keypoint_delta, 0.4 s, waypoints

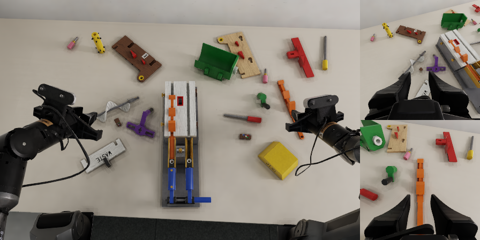R 363 782 344, -15 69 71, 98 1 20, 36. L -234 622 271, 25 75 62, 93 0 -38, 33. Camera 840, -1 93 38, 100 1 0

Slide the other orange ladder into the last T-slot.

R497508512495498501504498503 L500500501504500496496501500
